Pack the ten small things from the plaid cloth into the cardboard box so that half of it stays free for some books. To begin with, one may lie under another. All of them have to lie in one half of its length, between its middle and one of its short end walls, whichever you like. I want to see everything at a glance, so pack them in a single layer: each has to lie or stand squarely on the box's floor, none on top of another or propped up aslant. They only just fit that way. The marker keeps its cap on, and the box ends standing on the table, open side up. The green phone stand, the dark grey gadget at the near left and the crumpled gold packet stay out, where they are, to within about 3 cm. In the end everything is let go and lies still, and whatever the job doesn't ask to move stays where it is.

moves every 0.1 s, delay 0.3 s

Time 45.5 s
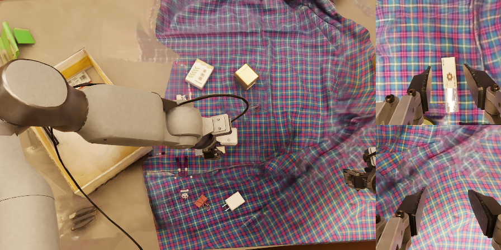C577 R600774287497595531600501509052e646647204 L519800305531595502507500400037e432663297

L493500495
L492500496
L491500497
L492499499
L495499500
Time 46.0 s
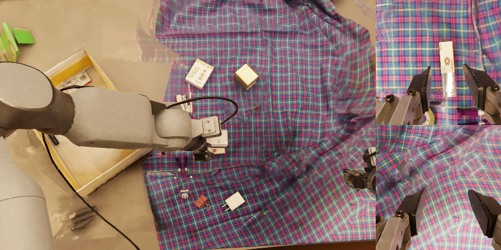C577 R600774287497595531600501509052e646647204 L514800303531595502507500400037e428662295

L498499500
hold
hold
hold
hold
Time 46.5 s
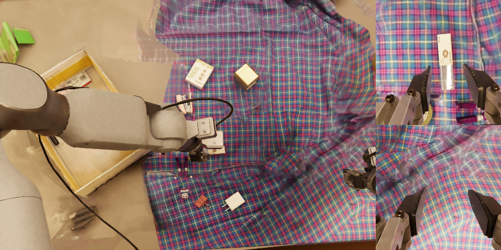C577 R600774287497595531600501509052e646647204 L513800303531595502507500400037e427663295

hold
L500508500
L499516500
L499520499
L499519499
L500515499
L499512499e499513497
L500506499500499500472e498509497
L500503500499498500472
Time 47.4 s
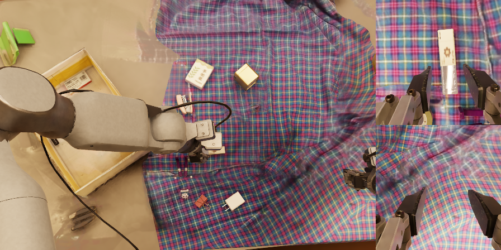C577 R600774287497595531600501509052e646647204 L512808303531595503507500400037e428667295

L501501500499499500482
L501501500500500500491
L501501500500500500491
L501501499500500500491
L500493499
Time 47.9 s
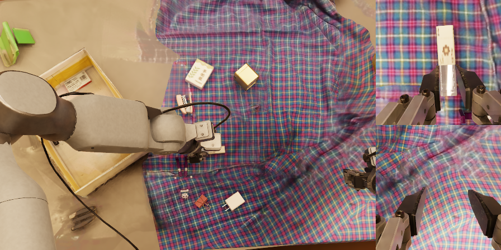C577 R600774287497595531600501509052e646647204 L512809303531595502508500400019e428668294

L500484499
L501467502
L501455503
L502469503
L502488501
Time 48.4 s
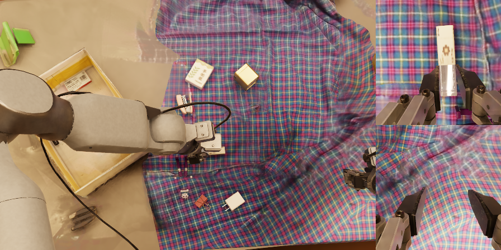C577 R600774287497595531600501509052e646647204 L512803303530595502508499400019e426666294

hold
hold
hold
hold
hold
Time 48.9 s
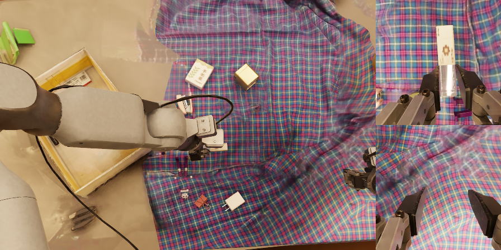C577 R600774287497595531600501509052e646647204 L512795303531595502510499400019e421658294

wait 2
L499488501499495500490
L498475501498490500490
L498460504498485499490
L496453505498482498490e479471492
L489453509498482497490e478466489
L482455512498483498490
L473463517498481498490
L471467519498481498490
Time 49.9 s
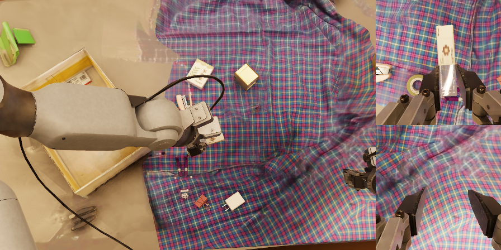C577 R600774287497595531600501509052e646647204 L508777305531595506536495407019e413650290

L469477519498483498490e482473483
L472483519499486498490e488473487
L472489516499488499490
L472492516499487498490
L470494518499486498490e488489486
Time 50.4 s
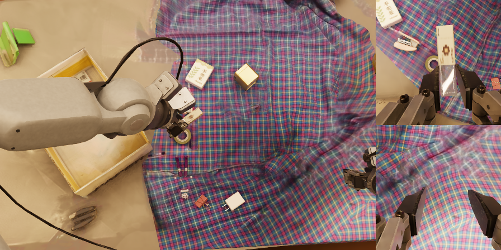C577 R600774287497595531600501509052e646647204 L494763314530595511563489423019e400639281

L472496518499487499490e493488490
L471498519500488499490
L468499520500486498490
L470500518499486498490
L471499519500487498490e493496491
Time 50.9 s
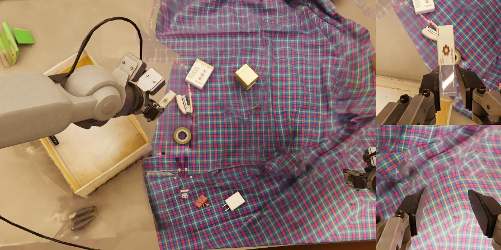C577 R600774287497595531600501509052e646647204 L480760323530594516578485440019e394633275

L469499520500486498490e493495491
L469500518499487499490
L470500518500487499490
L468500519500486498490
L470500518500487498490
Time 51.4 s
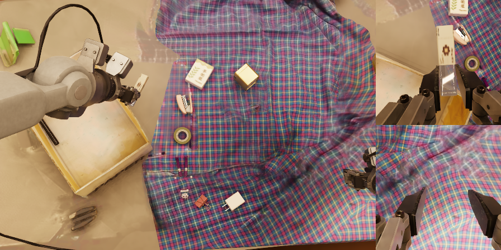C577 R600774287497595531600501509052e646647204 L464760332529593521591480463019e388633268

L470500519500487498490
L469501519500486498490
L470501518501487498490
L470502517501487498490
L468504518500485498490
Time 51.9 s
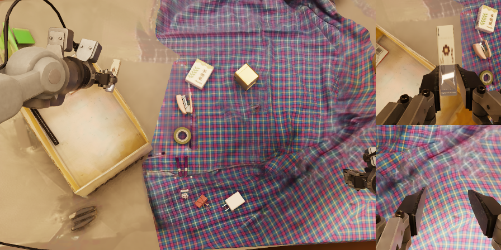C577 R600774287497595531600501509052e646647204 L450760341527593527596476486019e384635264

L470505518500487498490
L479517513501487498490
L486529509501484498490
L491530502499488498490
L497530501500489498490
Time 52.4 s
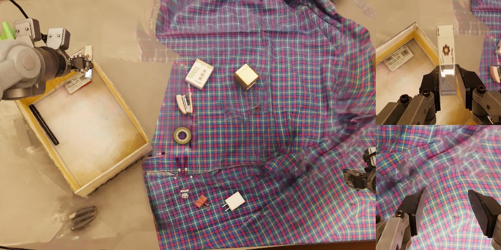C577 R600774287497595531600501509052e646647204 L437765350523591534595472511019e383639263

L499533503501486498490
L501535497500488498490e502528505
L500534498501488498490e502531502
L499536500501486498490
L500535499500488498490
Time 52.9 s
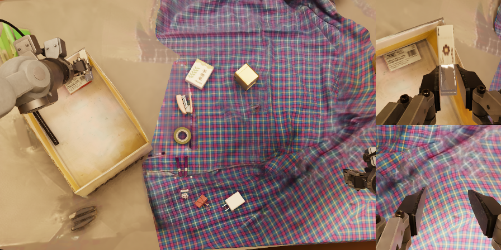C577 R600774287497595531600501509052e646647204 L436779350518590539590469530019e385647266

L502534503500492499490
L501535508501494499490e509535504
L501526507501497500490e505531498
L498523502
L501522503
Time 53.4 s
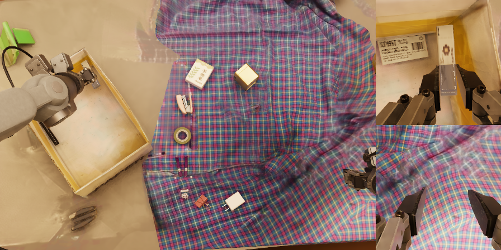C577 R600774287497595531600501509052e646647204 L436795352514589543583466545019e388660269

L500520501
L498514500e502516496
L498509501e500514494
L500507500
L499504501500500500514
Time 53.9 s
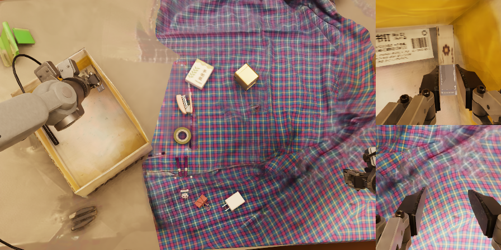C577 R600774287497595531600501509052e646647204 L436805352513589543582466546019e391670270

L501502501500500500506
hold
hold
hold
hold
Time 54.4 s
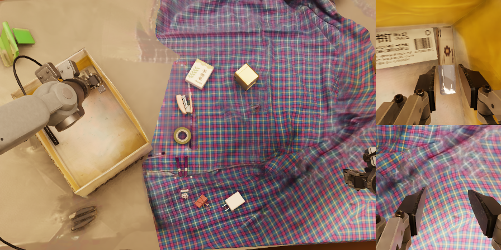C577 R600774287497595531600501509052e646647204 L436807352513589543582466546025e391672268

hold
L499492501
L499484501
L501470502
L502462501e484486484
L503452502e481484479
L504446502
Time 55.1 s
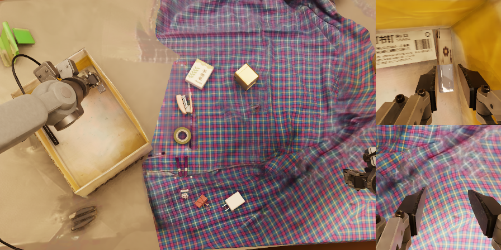C577 R600774287497595531600501509052e646647204 L435802352512590543582467547025e388669266

L506443503
L506443503
L504465502e491492487
L504486502e496501493
L502501498
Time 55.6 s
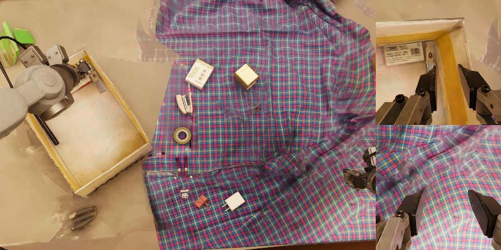C577 R600774287497595531600501509052e646647204 L435775353512589543582467547025e381661259

L501501498
hold
hold
L512497501500505501540
L525493503499509503540
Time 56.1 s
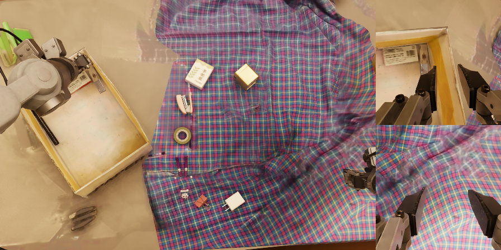C577 R600774287497595531600501509052e646647204 L436773353513589543582466547025e380660258

L535492506500511504535
L538494507500512504516
L537498504499512504506
L536497506501512504500e514508518
L534498506501511505500e514509517
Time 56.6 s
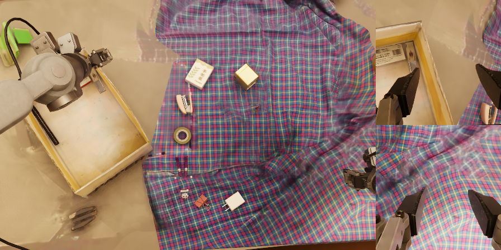C577 R600774287497595531600501509052e646647204 L448771353514590540589471534069e384660263

L536500505500511504500
L537499506501512504500
L534498507501511504500
L534499506501511504500
L534499507501512504500e519508517
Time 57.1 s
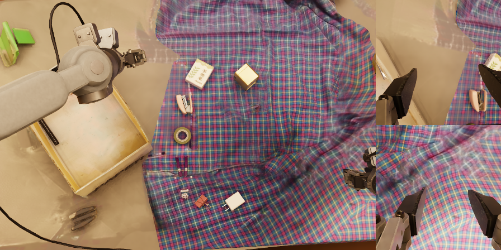C577 R600774287497595531600501509052e646647204 L467771355515591539597478514070e392663273

L534500506501512505500e520509516
L534500506502511504500
L536502505502511503500
L535504505502511504500
L533503506502511504500
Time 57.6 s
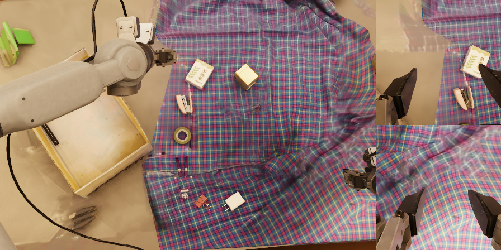C577 R600774287497595531600501509052e646647204 L486770357517591537598486490070e404665282

L531509506502512504500
L529516507503512504500
L527519504502511504500e524511511
L516528501502511504500
L509533502503511503500
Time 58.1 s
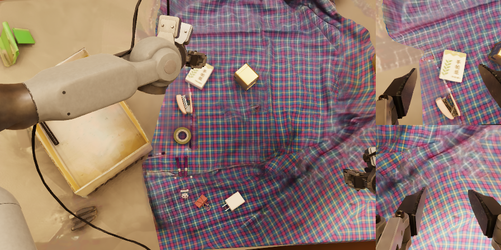C577 R600774287497595531600501509052e646647204 L502774359519590538595493470070e415667289

L502535499502510503500
L501522499501506502500
L499517500
L500517501500501500500
L499519499
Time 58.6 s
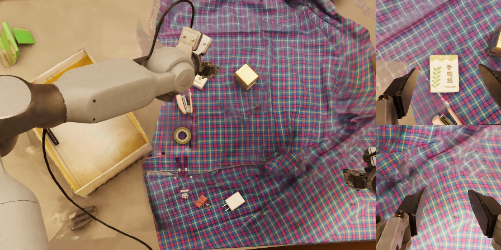C577 R600774287497595531600501509052e646647204 L508787359521590538589499453070e423673291

L498515501500501501500
L500512501
L500510500
L499509500
L500508500501501500500
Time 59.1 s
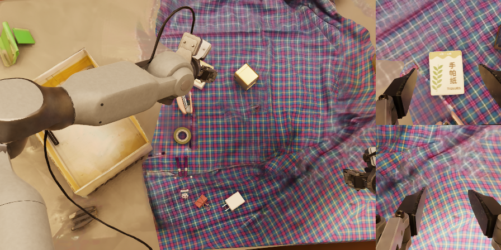C577 R600774287497595531600501509052e646647204 L508794360522590538588499452070e426676291

L500508500
L500509499
L500505500
L500502500
hold
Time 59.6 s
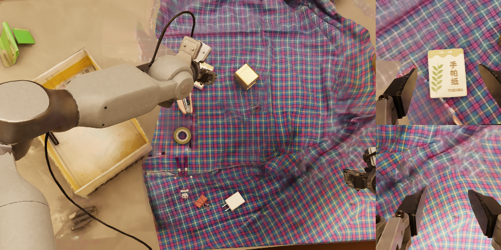C577 R600774287497595531600501509052e646647204 L508798360522590538587500451070e427678291

hold
L500508500
L501515499
L500519497
L499517498
L499513500
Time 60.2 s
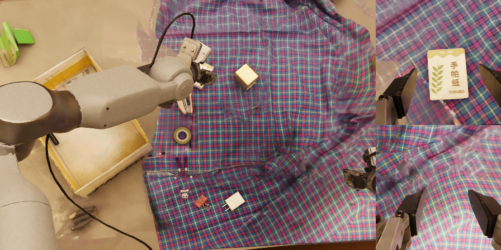C577 R600774287497595531600501509052e646647204 L508802359522590539587500451070e428680291

L499510500
L500505500500500500475
L499502500500500501475e499506497
L500500501500500500482e499505497
L500500500499499499491
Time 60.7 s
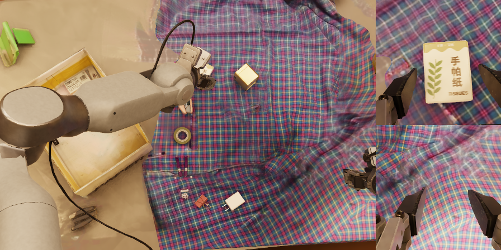C577 R600774287497595531600501509052e646647204 L508807359522590538587500451059e431683290

L498500500500499500491
L499500500500500500491
L500492500
L500484500
L501467502
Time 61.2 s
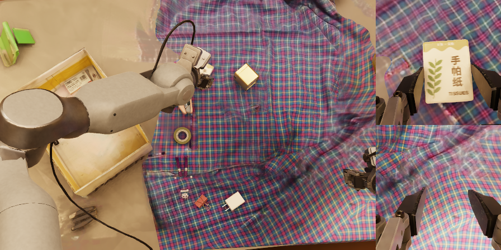C577 R600774287497595531600501509052e646647204 L508807359522590538587500451054e429683290

L502454502
L504467503
L504487501
L502499497
hold
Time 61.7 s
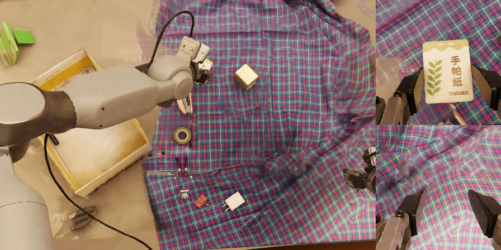C577 R600774287497595531600501509052e646647204 L508793360522590539587500451054e425678290

hold
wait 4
L497487500
L495473499
L485461497
L476457491
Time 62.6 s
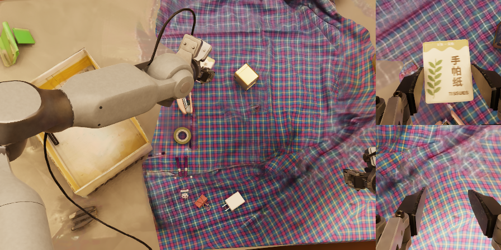C577 R600774287497595531600501509052e646647204 L507792358522590538587500451054e422675290

L469468488500502500490
L472478487500505500490
L472484486500505500490
L482490492
L482493492501505500490e487480493
